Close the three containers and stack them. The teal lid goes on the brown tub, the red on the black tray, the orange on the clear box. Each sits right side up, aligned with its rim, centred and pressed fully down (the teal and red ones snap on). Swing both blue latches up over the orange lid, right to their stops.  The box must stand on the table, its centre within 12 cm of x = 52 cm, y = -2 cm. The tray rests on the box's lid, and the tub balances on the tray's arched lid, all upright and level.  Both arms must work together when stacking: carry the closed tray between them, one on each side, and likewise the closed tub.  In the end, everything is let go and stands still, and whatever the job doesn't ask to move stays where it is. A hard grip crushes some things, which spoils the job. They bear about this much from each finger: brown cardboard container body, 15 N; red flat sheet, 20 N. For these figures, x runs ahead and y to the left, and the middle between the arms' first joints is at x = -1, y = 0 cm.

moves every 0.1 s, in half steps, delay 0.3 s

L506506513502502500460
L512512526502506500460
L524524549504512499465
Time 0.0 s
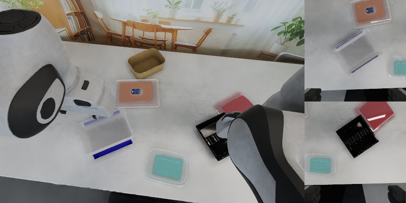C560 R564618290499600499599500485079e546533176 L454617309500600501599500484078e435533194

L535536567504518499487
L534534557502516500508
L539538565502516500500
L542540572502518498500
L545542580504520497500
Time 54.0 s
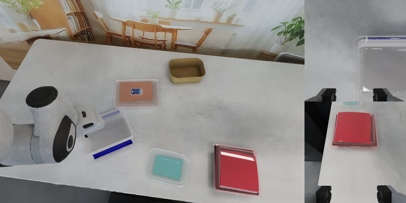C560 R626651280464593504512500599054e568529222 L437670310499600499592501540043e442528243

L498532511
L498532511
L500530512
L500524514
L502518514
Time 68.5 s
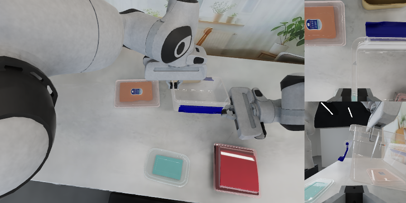C560 R566660331400508500500501600000e602565255 L521642347500597476600501502007e453542274

R492496465
R495498470
R496498476
R497498480
R497498484
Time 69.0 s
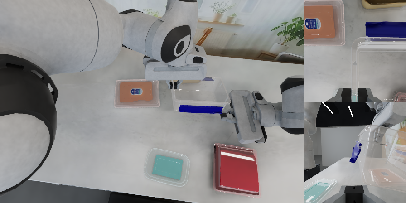C560 R565659327400508500500500600000e602562254 L521643347500597475600500502007e452543275

R498500486
R498500488
R498500490
R499500494
hold
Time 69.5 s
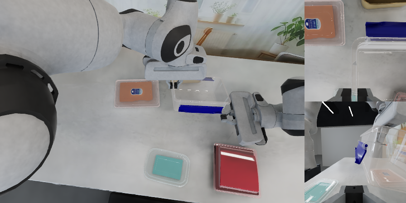C560 R565659326400509500500500600000e601561253 L521643347500597475600500502007e452543275

hold
hold
hold
hold
R494498503
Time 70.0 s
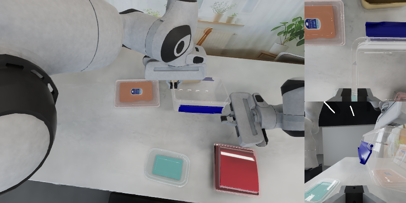C560 R565659324400509499498500600000e601560252 L521643347500597475600500502007e452543275

R486496504
R480494503498502500500
R476492504
R474490504498504500500
R475488506498506502500
R475484508498508502500
R477480510498510502500
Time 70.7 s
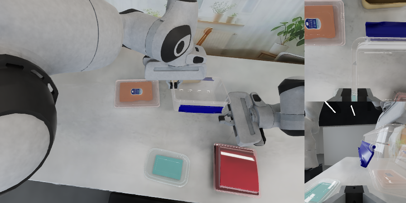C560 R562658324400509497497499600000e601560252 L521643347500597475600500502007e452543275

R483476509498508502500
R491472508498508502500
R496472503498506502500
R497474496498506502500
R498474490496506503500
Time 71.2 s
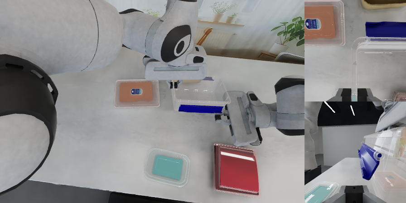C560 R559656324400510498498499600000e599558252 L521643348500597475600500502007e452543275

R498474486497506505500
R498470488497506505500
R498468490497506507500
R499462494499506506500
R499458496499506506500
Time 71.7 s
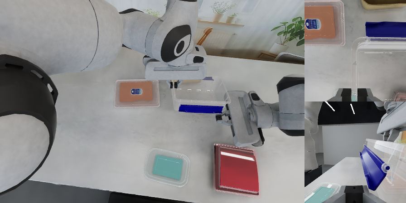C560 R559654323401511498498500600000e597555250 L521642348500597476600500502007e452543274

R498464500499506506500
R497468505499506508500
R495474507499506508500 L499502496
R495478509499504508500 L499502496
R496480511499504508500
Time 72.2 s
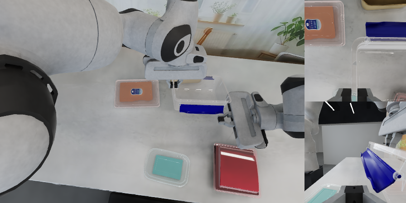C560 R559651320401512499499500600000e596552248 L521642348501597476600500502007e452542274

R496480511499504508500
R496482511499504508500
R497486509
R497492507 L503502495
R497496505 L504502497
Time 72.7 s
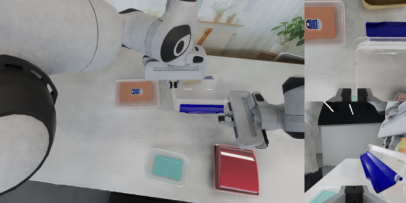C560 R559650320401510500500500600000e595551247 L521642348500597476600500502007e452542274

R498500502 L504502497
R498500502 L504500499
L504500499
L504500499
L504500499
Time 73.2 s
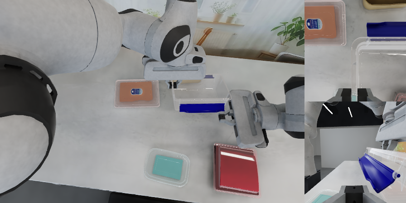C560 R559648321400508501501500600000e595551247 L520643347500597476600501502007e452542274

L504500499
L504500499
L504500499
L504500499
L504500499
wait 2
L497500505
R506504497 L495500505
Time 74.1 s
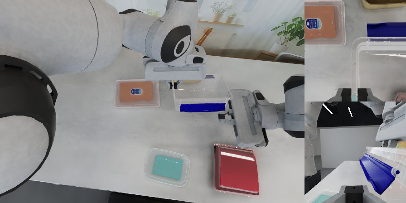C560 R559648321400508501501500600000e595551247 L521643347500597476600500502007e452542274

R506504497 L493500507
R506504497 L493500507
R506504497 L493500507
R506504497 L493500507
R506502497 L493500507
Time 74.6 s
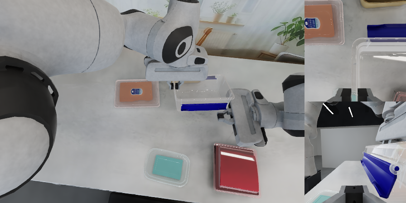C560 R558648322400508500500500600000e595551247 L522642347500597476600500501007e453542274

R504502497 L495500505
R510510496 L497500505
R515516495
R528530496
R536544496
R538554510
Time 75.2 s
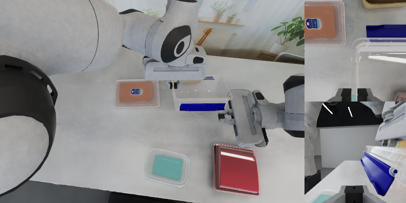C560 R559648321400509501501501600000e595551248 L521643347500597476600500502007e452542274

R536558523
R526550524504494499500
R519546527504494499500
R513542528504492497500
R510538527502492498500
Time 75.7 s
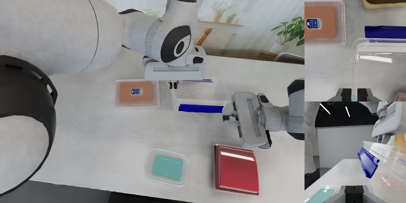C560 R565653322400508504504502600000e598555249 L521643347500597476600501502007e452542274

R505532519501492496500
R500528510501494496500
R496522499499494496500
R492516491499494496500
R492514487499494496500
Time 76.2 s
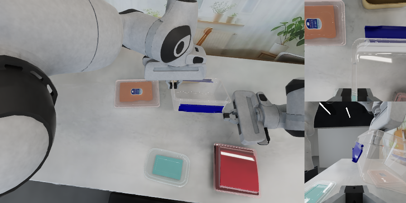C560 R567657327400507504504500600000e602560252 L521643347500597476600500502007e452542274

R489512482499494496500
R486510478501494496500
R489508480501494496500
R491508483501494494500
R494506487503496493500
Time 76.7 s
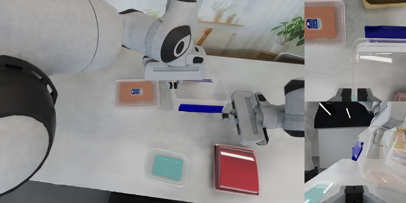C560 R566658326400507503503501600000e602561252 L521643347500597476600500502007e452542274

R494506487503496493500
R496506488503496493500
R496506488503496493500
R496506488503496493500
R497504492503498493500
R497502496
hold
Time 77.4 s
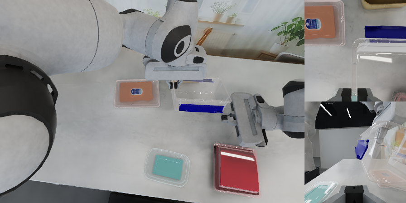C560 R565658325400507502502502600000e602561252 L521643347500597476600500502007e453542274

hold
hold
hold
hold
hold
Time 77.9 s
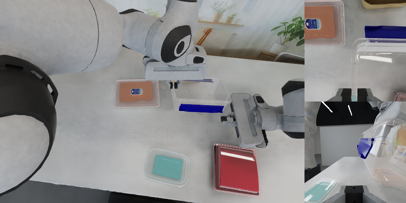C560 R565659324400510501501500600000e601559252 L521643347500597476600500502007e453542274

R494498501
R488494504
R483490505
R479488505
R477486506
R477484506
R477480508
R477478510
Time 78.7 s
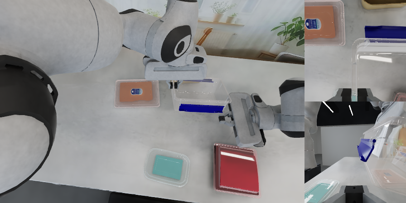C560 R562658324400510500500500600000e600559252 L521643347500597476600500502007e453542274

R482474511499506504500
R486470512499506504500
R489468510499506504500
R493466505499506504500
R494468499499506504500
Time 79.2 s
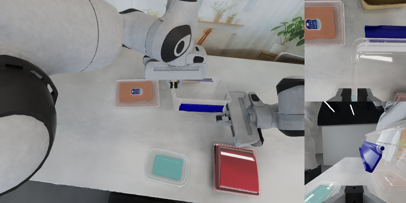C560 R560656324401510499499499600000e599557251 L521642348500597476600500502007e453542274

R495468493497506505500
R496466488497506507500
R500466486497506507500
R500462490497506507500
R501460494499506506500
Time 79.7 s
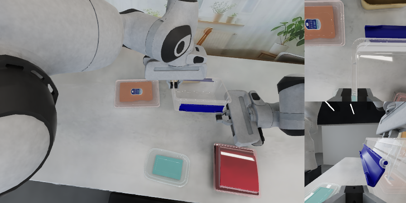C560 R559654323401511499499499600000e597554250 L521643347500597476600500502007e453542274

R502456500499506506500
R501452504499506508500
R499458506499506508500
R497464507497504509500
R505482505497504509500
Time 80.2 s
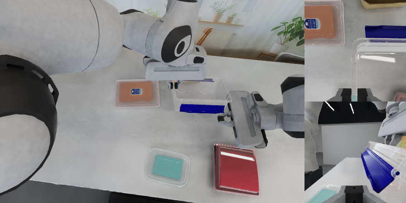C560 R559651320401512499499499600000e595551248 L521643347500597475600500502007e453543274

R511494504497504509500
R525514504497504509500
R537532504497504509500
R544548523497504509500
R547558541499502508500
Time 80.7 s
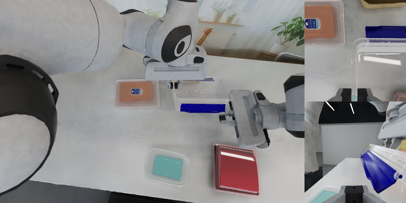C560 R560649320401512500500499600000e595550247 L521643347500597475600500502007e453543274

R543558566499502508500 L498498502506500499494
R536558585499500508500 L498498502510500498494
R524546599499498506500 L498500502522500498494
R515534607497498505500 L496500503532500499494
R508524612494496503500 L494502499541500502494
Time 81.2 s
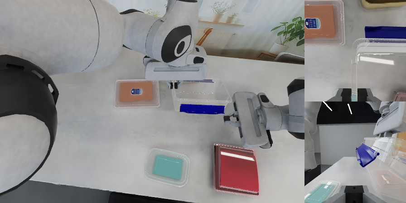C560 R566655323401511502502499600000e599556249 L521643347500597475600500502007e453542274

R507516616494496503500 L491502497545500505494
R506512588492498503500 L491500493535498504494
R506512590493498505500 L492498491535498504494
R509512592493498505500 L493498495539496502494
R508510576495498505500 L495500497533496503494
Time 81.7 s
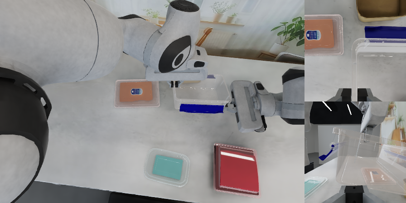C560 R568658340401511502502497600000e603567257 L522643349502600493600498500007e453539270

R507510582495498507500 L497500494533496503494
R503508585495498507500 L497500494535498501494
R503506572493498507500 L499498494530498499494
R499504569493496507500 L499498492522498500494
R496500563493496507500 L499498492516496499494
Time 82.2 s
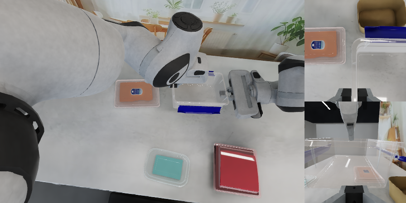C560 R568659352401512503503497600000e602574263 L521643349500599511600500500007e453536264

R494498562495496507500 L501498494512496500494
R493498556495496507500 L503498495512498498494
R495500543495496507500 L503500495510498498494
R496502535493496507500 L503500495508498499494
R497502531493496507500 L503500493
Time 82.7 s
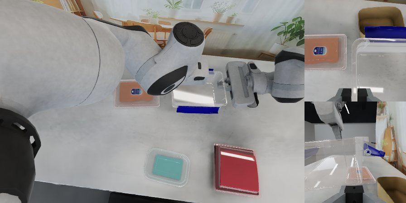C560 R568659363401511503503497600000e601580267 L520643349499598521600501501007e454535261

R497500529493496507500 L501498496
R497500529495496507500
R495500529495496505500
R495500529495496505500
R496500523495496505500
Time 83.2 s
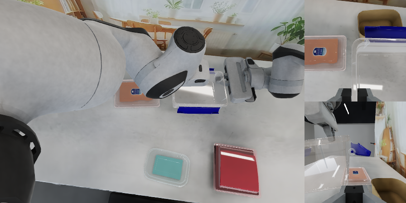C560 R567658368401511503503498600000e600584270 L521643348500597524600500501007e454534260

R497500517495496505500
R498502512493496505500
R500502510493496505500
R499502508493496505500
R499502508495496505500
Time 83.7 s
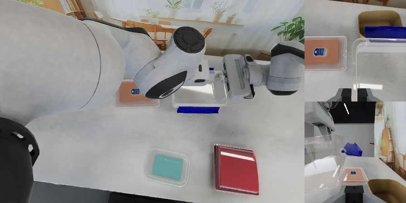C560 R566658371401511503503497600000e599586271 L521642348500597525600500502007e454534260

R499504508497498505500
R501504508
R501502506
R503498504
R502496502
